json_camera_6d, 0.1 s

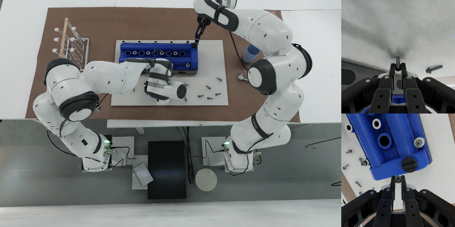R 149 -409 1138, -16 51 84, 36 -76 53, 12. L -140 -178 1219, -57 -22 79, -62 75 -24, 12. Camera 1149, 0 -29 -96
{"right": {"position": [0.149, -0.409, 1.138], "rotation": [-0.917, -0.394, 0.062, 0.364, -0.763, 0.534], "gripper": 0.012}, "left": {"position": [-0.140, -0.178, 1.219], "rotation": [0.537, 0.624, 0.567, -0.620, 0.748, -0.236], "gripper": 0.012}}

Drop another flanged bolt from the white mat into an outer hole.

{"right": {"position": [0.109, -0.423, 1.124], "rotation": [-0.930, -0.324, -0.175, 0.190, -0.828, 0.527], "gripper": 0.000}, "left": {"position": [-0.141, -0.176, 1.219], "rotation": [0.549, 0.623, 0.557, -0.615, 0.753, -0.235], "gripper": 0.000}}
